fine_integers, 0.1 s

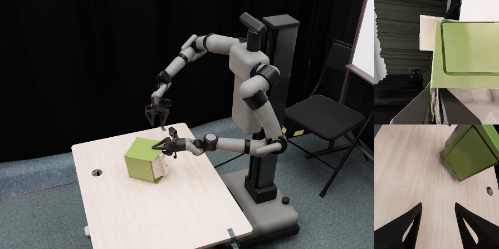R 407 -113 110, 20 71 -67, 92 11 39, 56. L 488 114 149, 97 -22 -7, -8 -6 -99, 7. Camera 846 1495 1245, -28 -77 -56, -94 34 0
40676,-11347,10972,-15877,-20938,-10846,5617,48788,11402,14920,-12082,13915,-13854,702

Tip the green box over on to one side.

41127,-10796,10517,-16476,-19918,-11275,5330,49734,10874,15351,-12378,12851,-13192,0
